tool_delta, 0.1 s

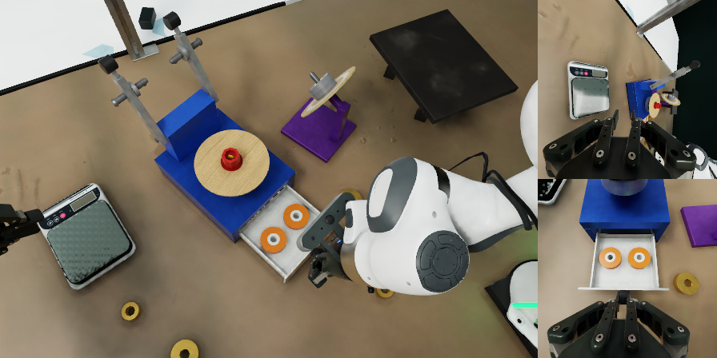R 100 748 184, -27 93 26, 69 0 73, 15. L -381 568 193, 53 66 53, 56 -74 37, 30. Camera 788, 0 90 43, 100 0 0

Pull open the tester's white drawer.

R492500497500500500485 L500500500500500500499
